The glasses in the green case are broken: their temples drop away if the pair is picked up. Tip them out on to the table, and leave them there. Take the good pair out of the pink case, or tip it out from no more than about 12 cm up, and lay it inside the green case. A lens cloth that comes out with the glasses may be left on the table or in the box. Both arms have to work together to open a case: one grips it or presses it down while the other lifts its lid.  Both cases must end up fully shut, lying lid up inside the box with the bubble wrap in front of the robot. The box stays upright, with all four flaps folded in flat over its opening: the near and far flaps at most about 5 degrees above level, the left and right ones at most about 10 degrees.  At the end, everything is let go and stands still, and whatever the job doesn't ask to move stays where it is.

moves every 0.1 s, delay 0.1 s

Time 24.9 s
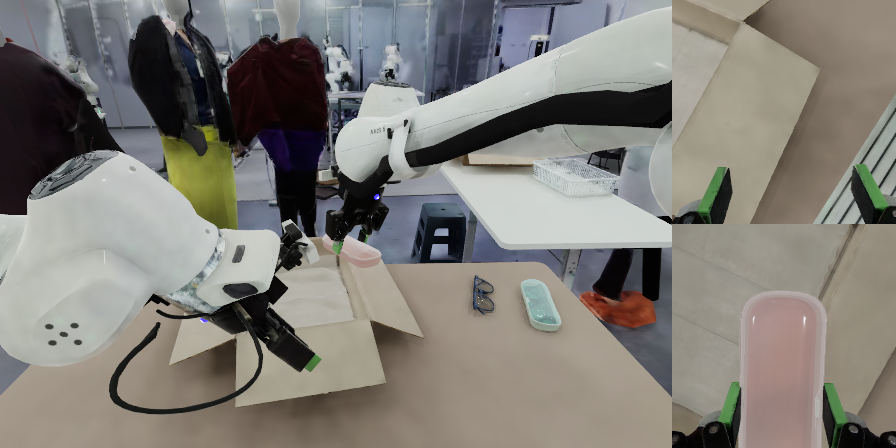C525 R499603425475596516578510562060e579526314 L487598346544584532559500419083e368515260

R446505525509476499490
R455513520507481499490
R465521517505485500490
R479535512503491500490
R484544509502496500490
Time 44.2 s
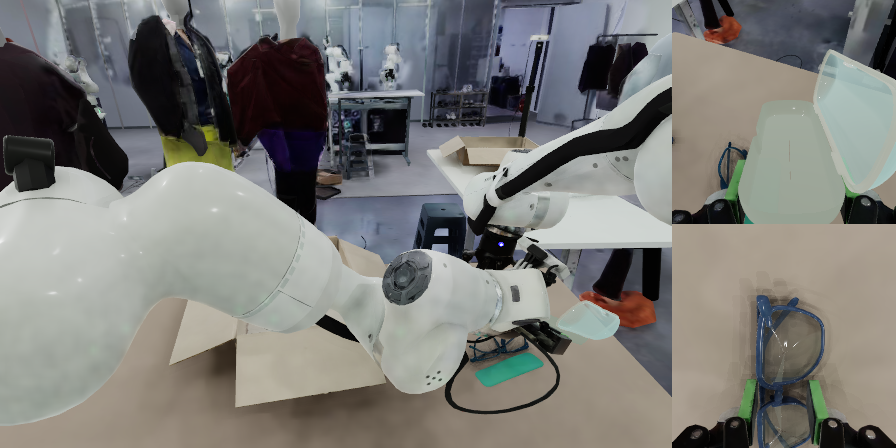C525 R587641433488599504593512466039e596528322 L587613369576555536543500410058e450539304

R500502500500500500460
R500499500500500500464
R500499499500500500473
R500500499500500500475
R500500499500500500475
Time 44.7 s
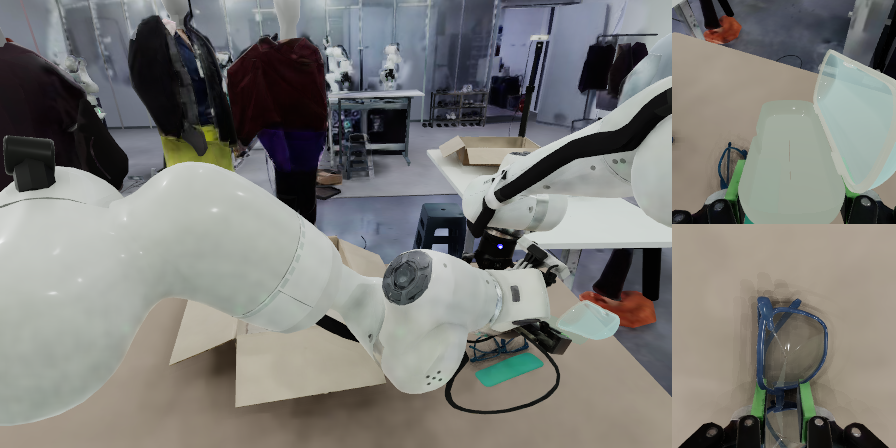C525 R587642434488599504593512466025e596528322 L587613369576555536543500410058e450539304

R500493499500500500475
R500486499
R500474499497503501490
R500468499494507502490
R501467494490510503490
R502470487489511504490
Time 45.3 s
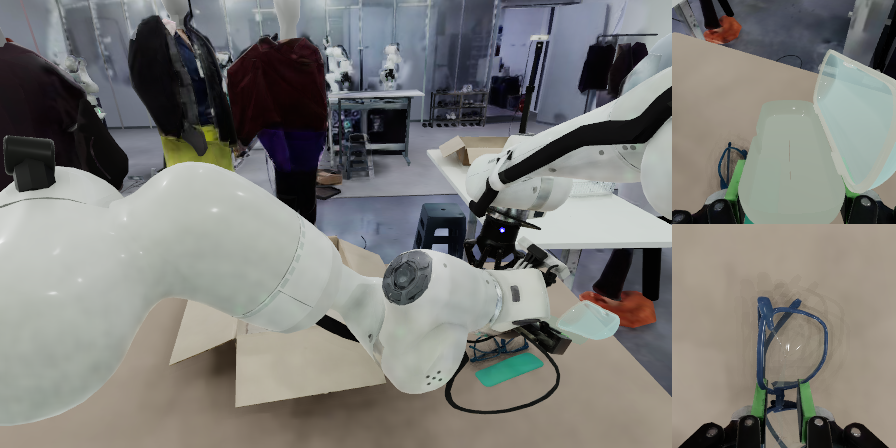C525 R586629432486599498589512456025e596526319 L587613369576555536543500410058e450539304

R505474471487513504490
R507475459486516504490
R508474449484517505490
R508473447484518506490
R509473446483519506490
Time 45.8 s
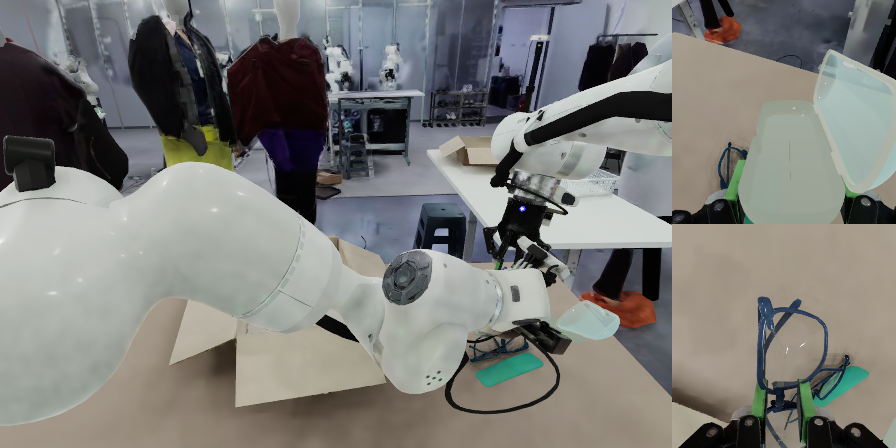C525 R590615411473593477571503430024e599521311 L587613369576555536543500410058e450539304

R509473446483519506490
R507477449485516505490
R507481452488514504490
R505494457493508502490
R505503461498503501490
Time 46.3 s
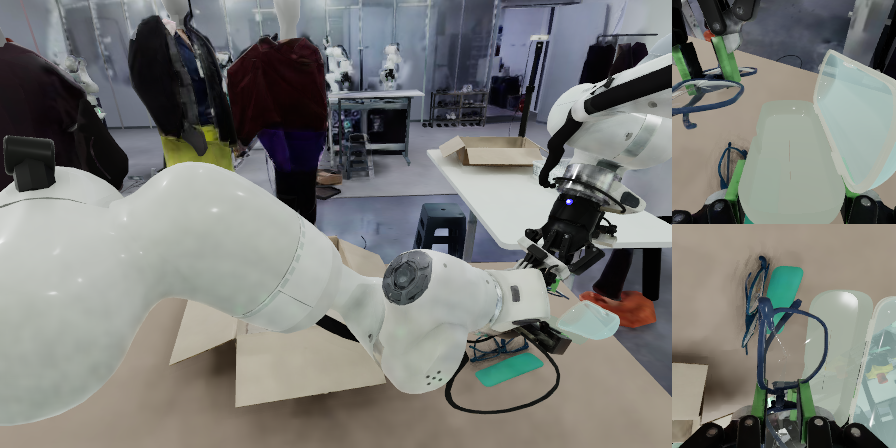C525 R594605384457583464550489414024e602515298 L587613369576555536543500410058e450539304

R503510470
R501510476
R498511486
R495513492
R494513496
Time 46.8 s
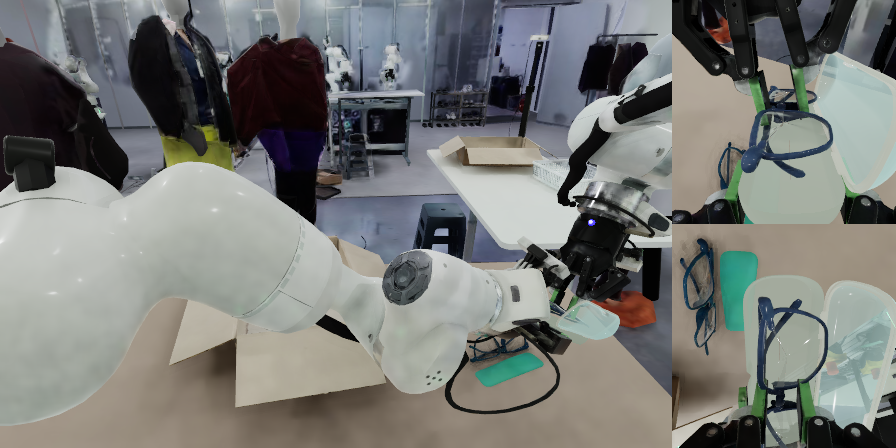C525 R594610373457583465549489414024e602512288 L587613369576555536543500410058e450539304

R495511496
R498505497
hold
hold
hold
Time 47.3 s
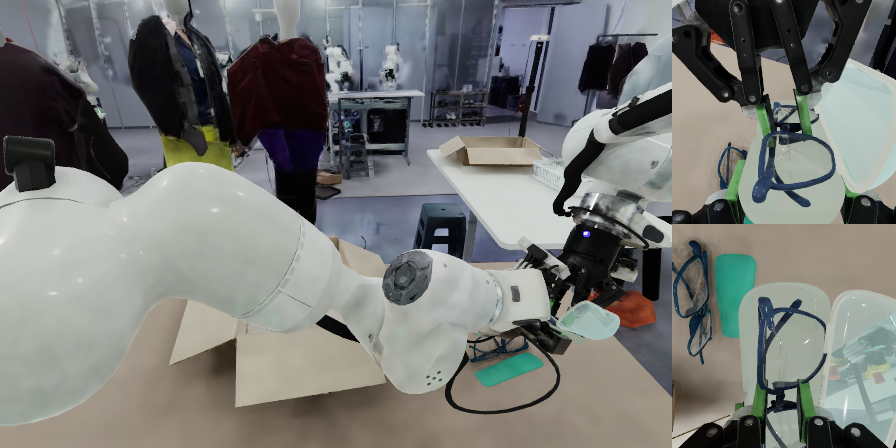C525 R592613372457583465549489414024e602512288 L587613369576555536543500410058e450539304

hold
R500500500500500500514
R500500500500500500505
R500500500500500500505
hold
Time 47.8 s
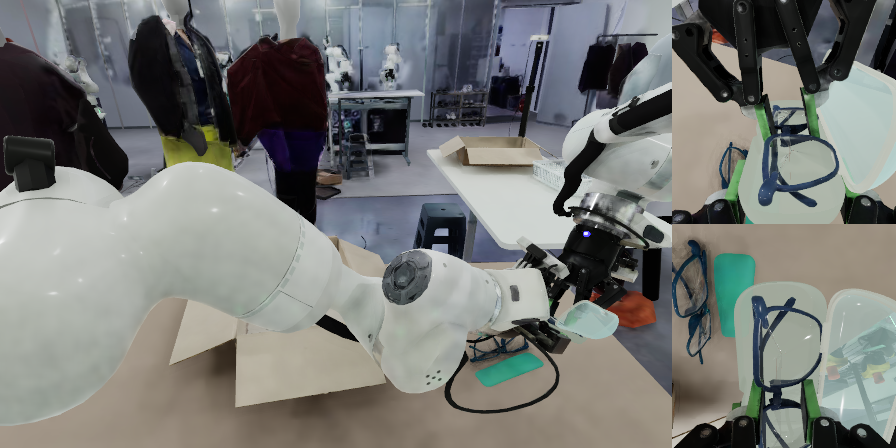C525 R592613372457583465549489414029e601512287 L587613370576555536543500410058e450539304

R500500500502498492500
R500500501504496485500
R498498501506495482500
R500499501506496483500
R503499502503498491500 L500500498
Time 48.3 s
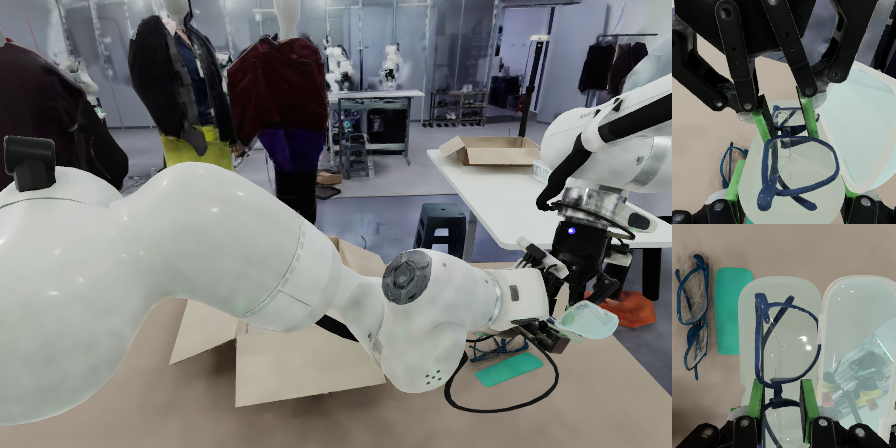C525 R593612372480593469551483416029e599511283 L587613370576555536543500410058e450539304

R501496503
R503488508497499499500 L500499499496497498490
R503480512494496497500 L500500499493495497490
R498482515487491494500 L499500501485489493490
R495490517483487493500 L498501503478484490490
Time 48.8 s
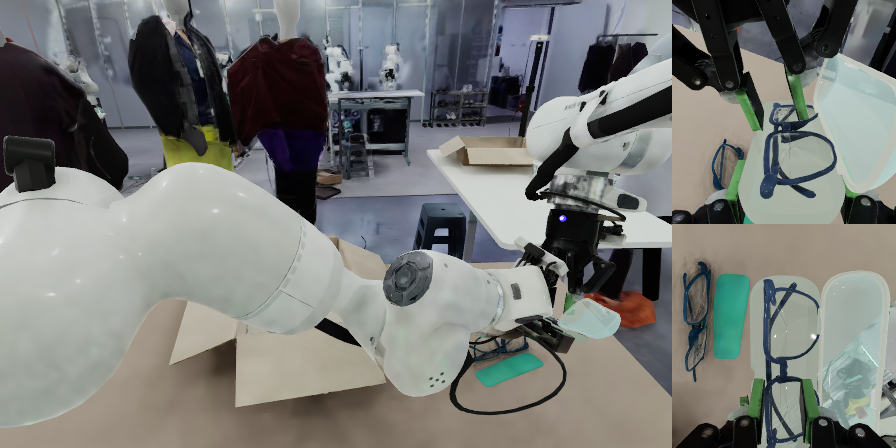C525 R593606375488591460556473421029e598513289 L588613369576554536551485415058e450539304

R492498519482486492500 L498501502477484490490
R493499517484488492500 L499500502479484490490
R498496509491494496500 L499500502488491494490
R501496504 L499500502498498499490
R504497499 L498501503
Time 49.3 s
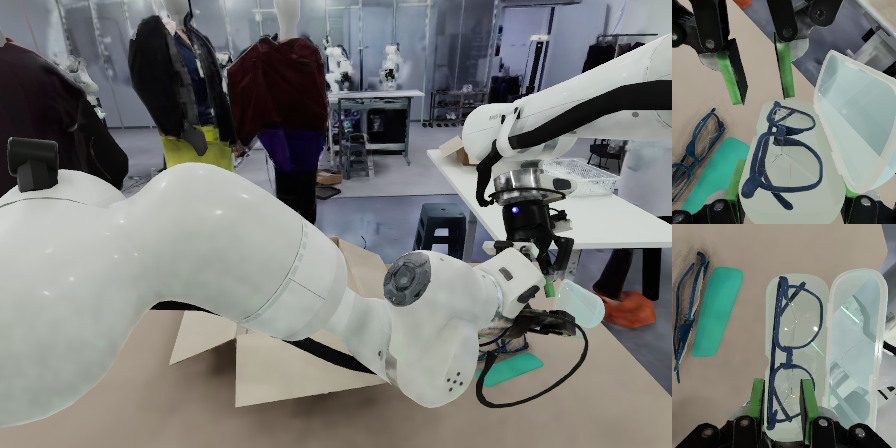C525 R590605382505580441563452439029e595520310 L587613369576555536562456435058e450539304

R501499498 L498501503
R499502499
L499501502
L499501502
hold
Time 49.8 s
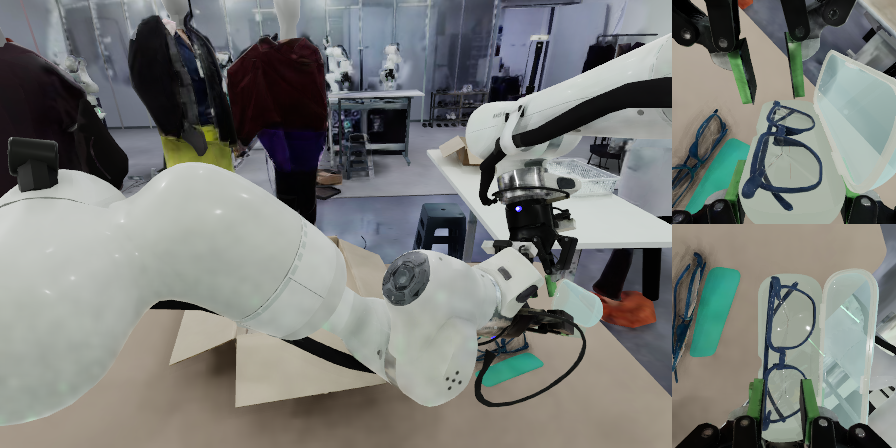C525 R590605381504581441563452439029e595520309 L587613369576555536562457435058e450539304

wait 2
R501494504
R503489509501500500500
R507484509502501501540
R510484506502502501540
R512485500502502501540
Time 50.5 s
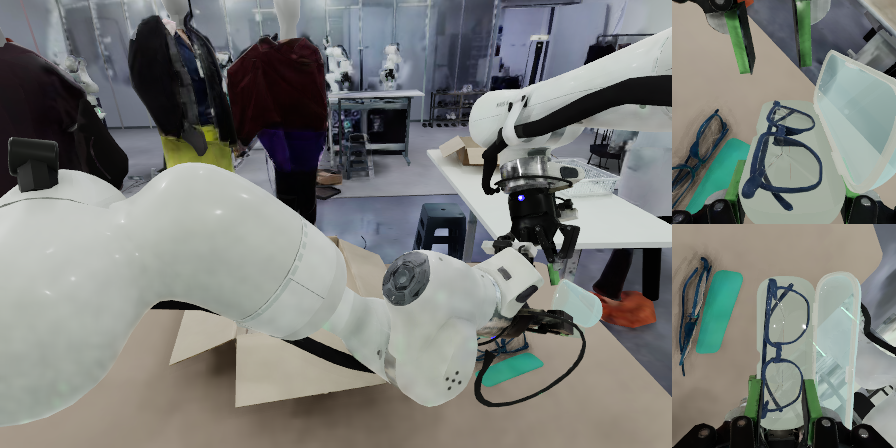C525 R593600384503582443563454437042e596520308 L587613369575555536562457435058e450539304

R511486497502501501540
R511492488502501501532
R512497480502500500522
R505509477504499498513
R498518479505497495500
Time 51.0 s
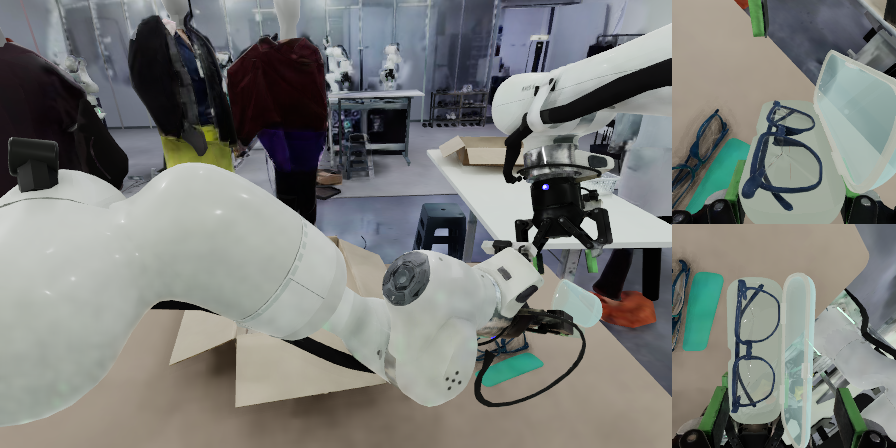C525 R598596378502585447563458435083e597516302 L587613369576555536562457435058e450539304

R491521490504497495500
R490517500502498497500
R487513514
R483514520
R478518520
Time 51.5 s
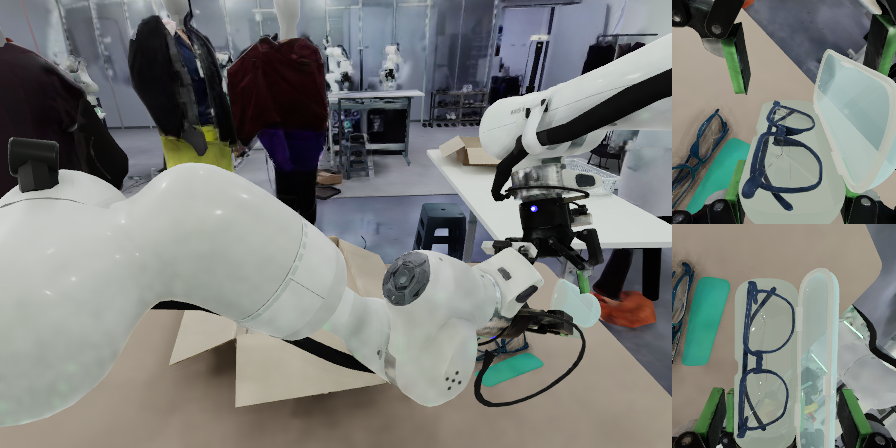C525 R592605380508586450563457435083e596515299 L587614370575555536563457435058e450539304

R478520513 L501497499
R483519504 L500496501
R488517499 L499497503
R494514494 L498500503
R496511494 L500503498
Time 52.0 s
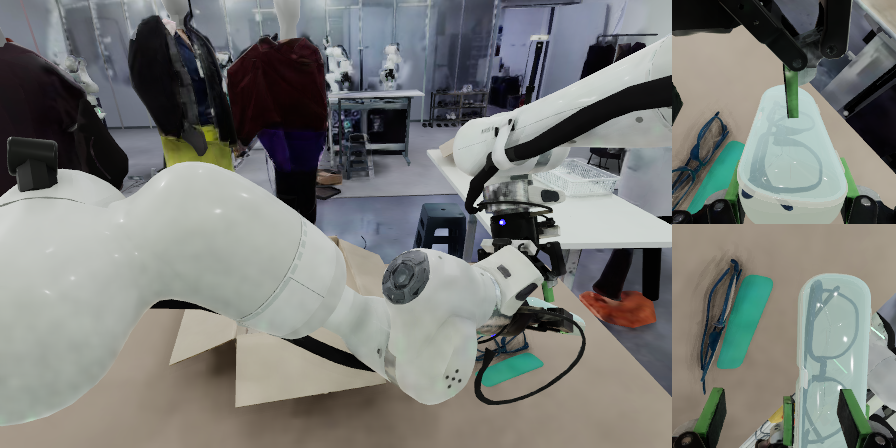C525 R584614383508586450563457435082e594518305 L587613370576555536563457435058e450539304

R498505495 L501502498
R498502497
R500497500 L500498501
R503494502
R511492496
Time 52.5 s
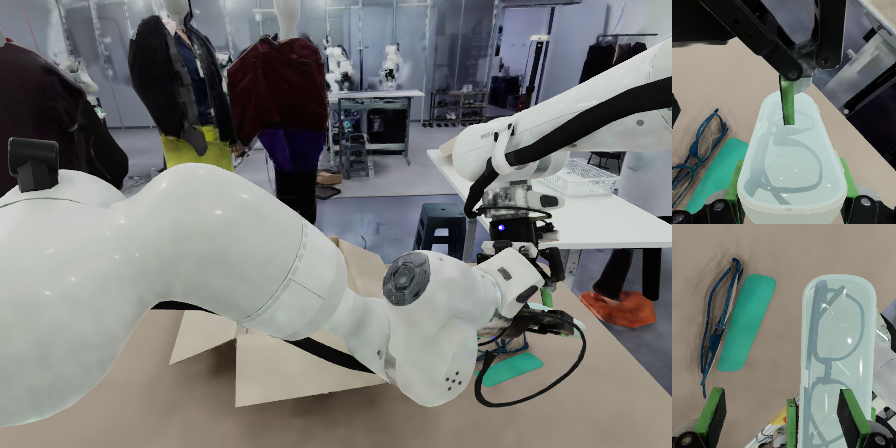C525 R584614382508587450563457435082e594517304 L587612370576554536562457435058e450539304

R518493491 L499503499
R523494485 L499503498
R523495484
R513503484
R504510486
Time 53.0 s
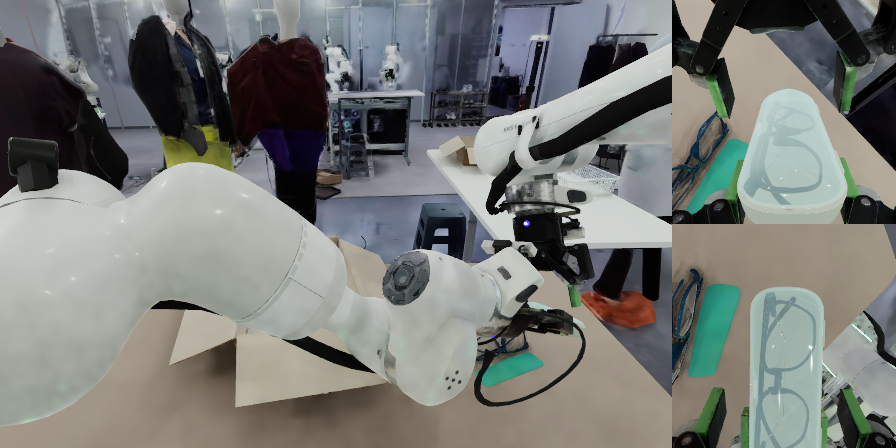C525 R594611376507586450562457435083e596515299 L587613370576555536562457435058e450539304

R497514488
R498511490
R499505495501501500460
R500501498501501500460
R500500500500500500460
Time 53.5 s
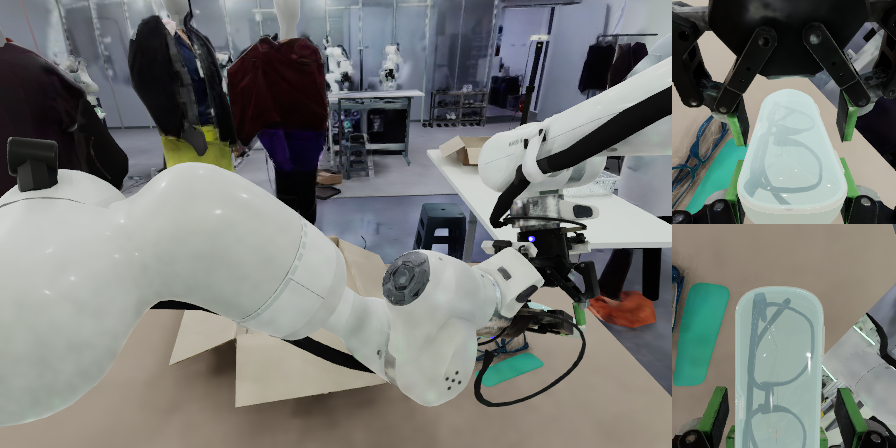C525 R593615372507587450562457435069e596514296 L587613369576555536562457435058e450539304

R500500499500500500460
R501500499500500500460 L500500502
R501500499500500500460 L500500502
R501500499500500500460 L500500502
hold
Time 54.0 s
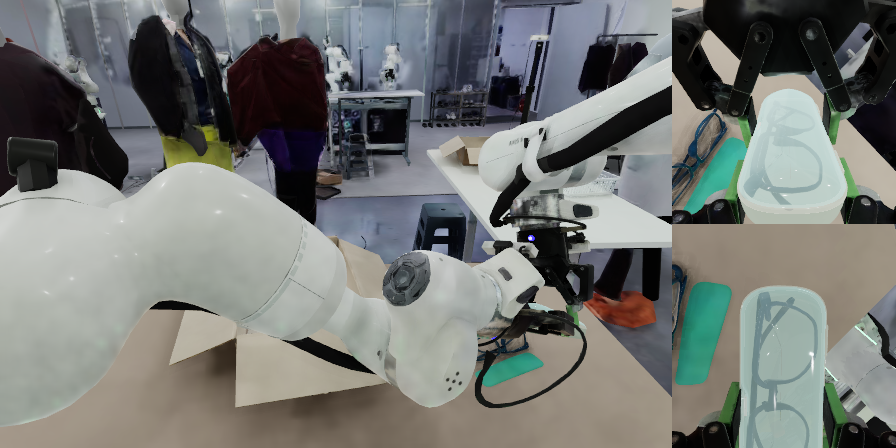C525 R593615372507587451562458434060e596514295 L587613369576555536562457435058e450538304

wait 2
L500500502500500500525
L500500502500500500525
L494496499500500500525
L489493494500500500518
L474484483499500500510
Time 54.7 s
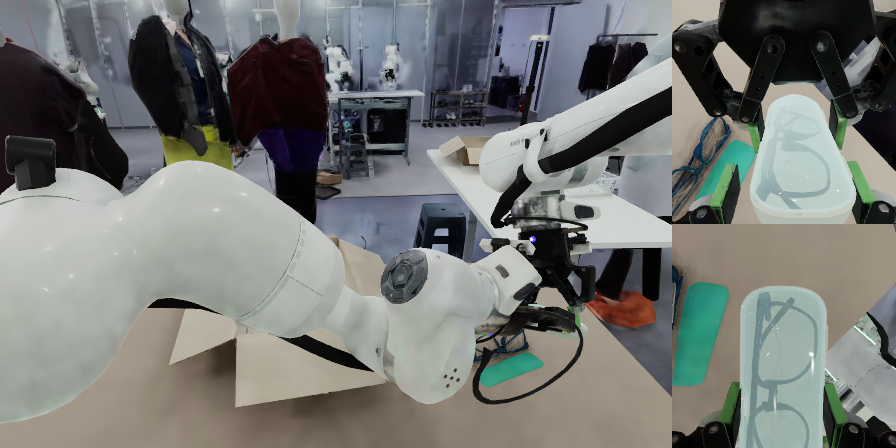C525 R593615372507587450562457435060e596514295 L585611370575554537563457435082e446535303

L463478477
R494497504501497501490 L450477473501504505500
R490494508502494502490 L446481471502507509500
R477485516505487503490 L443487470503510514500
R469479522507481505490 L442492469505513518500
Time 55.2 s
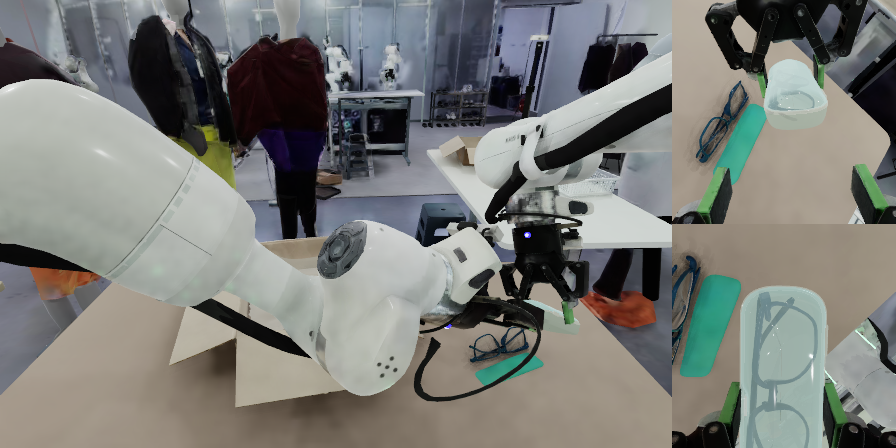C525 R589613375509589455571462440060e595514295 L561600358572562532561467428083e427519294

R458473527509476507490 L441494469506514520500
R456473529509474508490 L442493469506514520500
R453478529510474508490 L442494472504512518500
R450482526510473508490 L442494477504511517500
R446490521510473509490 L442497491502505513500
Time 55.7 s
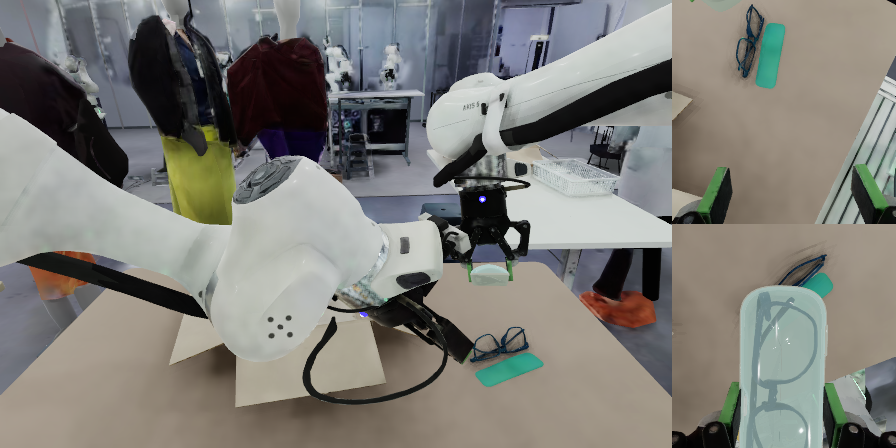C525 R563600390512597478596483478060e591514294 L530596345554581525548494413083e402510277

R445495519510473509490 L442499501501499511500
R441502514510474509490 L442501514500494507500
R439506512510474508490 L442501520498491505500
R437509510510473509490 L442502523498490503500
R438508510510473509490 L442502523498491504500
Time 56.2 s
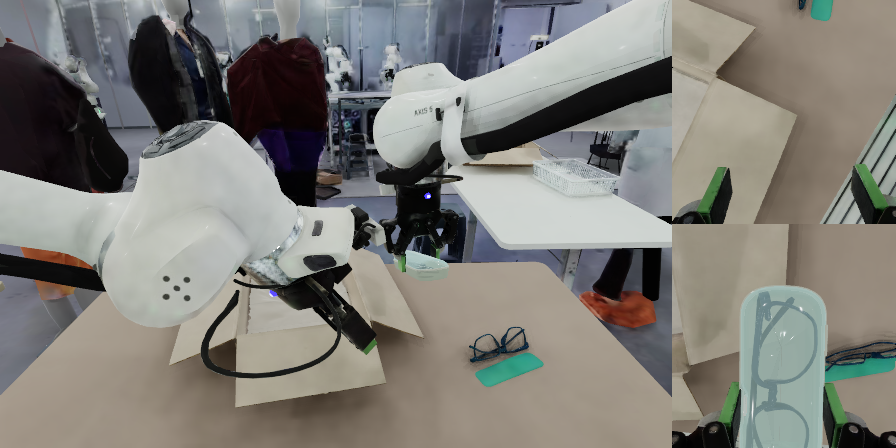C525 R531599398502600501596498528060e586514294 L499596353540587528559499419083e386510264

R439508510510474509490 L443502523499495503500
R437508510510473509490 L443502524499499503500
R436508510509473509490 L443504525498502503500
R437508511509473509490 L444505524498504503500
R445513510508477508490 L445503525499505502500
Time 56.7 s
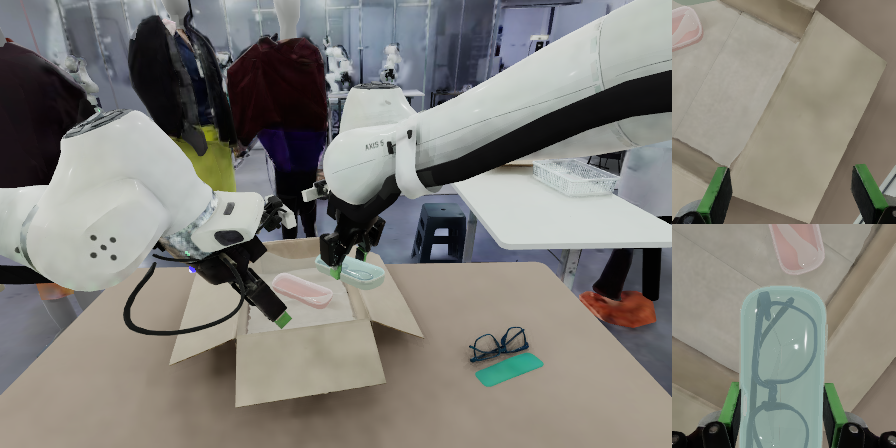C525 R497603403481597516569502573060e581517299 L469597367535590527561500421083e377513258

R454520508507482507490 L445503525499505502500
R469534507504489505490 L444504524498505503500
R477542505502494503490 L444503526498506503500
R487552504501497501490 L445503526498506502500
R490555503 L446504527498505502500e503497511
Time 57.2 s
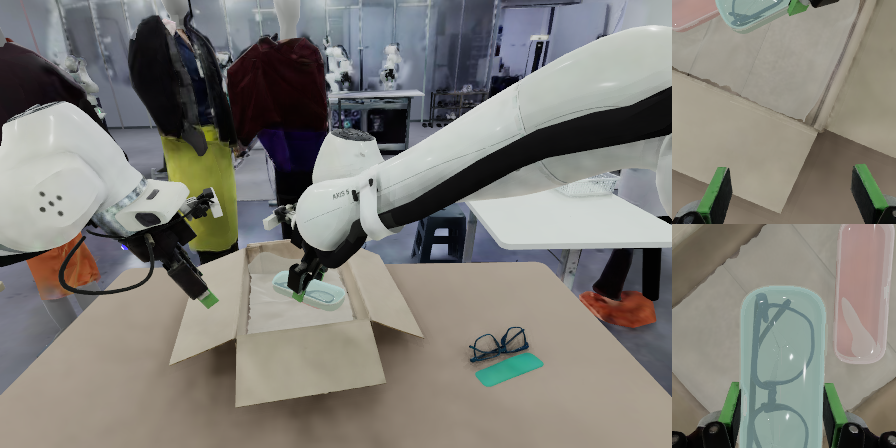C525 R481622405471594517553501585060e575524309 L438598381535591522554500416083e372513260

R496544503 L451504524499505503500e506496513
R497530503 L456503522499504502500
R498515502 L471502515498503501500
R499512500 L481501510
R499508500 L497500503
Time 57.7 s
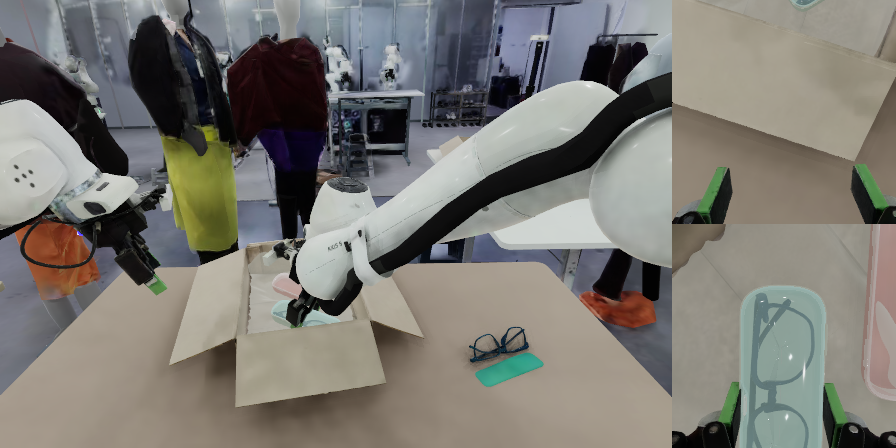C525 R480638406471594518553501585060e572529316 L418600391533593518549500413083e373512265

R500503501
L502501498
L502501499
L502501499
hold
hold
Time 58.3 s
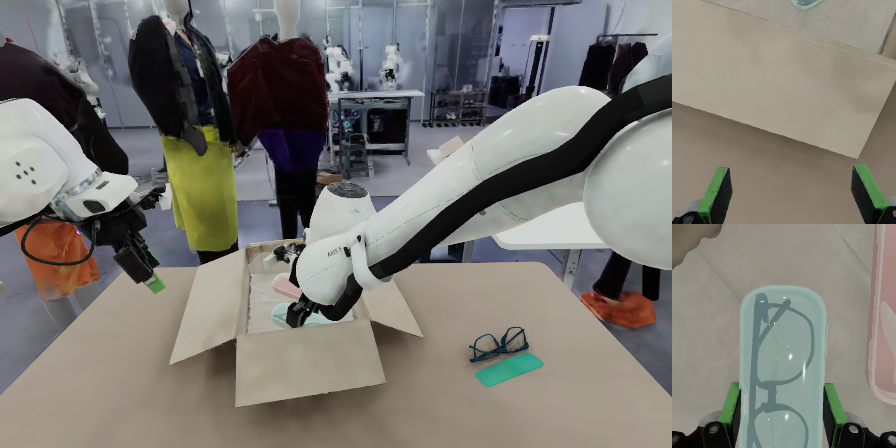C525 R480638406471594518553500585060e571529316 L418600391533593518549499413083e374512266

hold
hold
R500500500500500500515 L501500507500500499460
R500500500500500500515 L502501515500500497460
R500500500500500500515 L504503535500499494460
R500500500500500500509 L506505549499498491460
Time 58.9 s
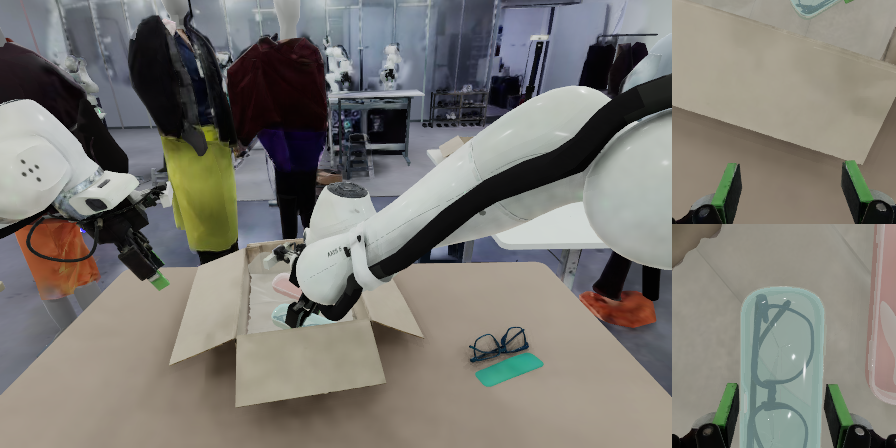C525 R480638406471594518553500585074e572529316 L419600397537591518550497413062e378512274

R502494498 L507505562499497489460
R504487497 L508504565499497488460
R508472495 L508503566499497487460
R510463493 L508504566499498487466
R511452492 L508505567500498487475
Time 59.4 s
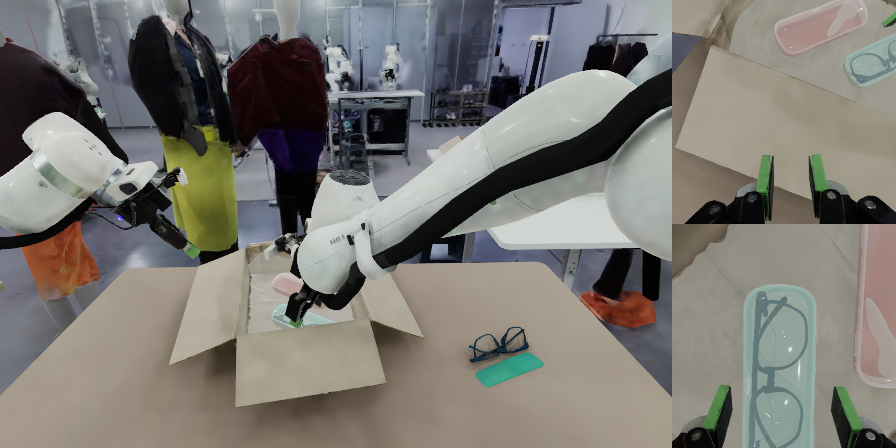C525 R482628405471594519553500585075e574525311 L423603430555581520553484417016e397515304

R510446491 L507504566499498487484
R513453487499498503500 L506503565499497487493
R517463484498497505500 L507502565499497487500
R527482477498496509460 L508504562499497487500
R533490470497495511460 L507506559499498488500
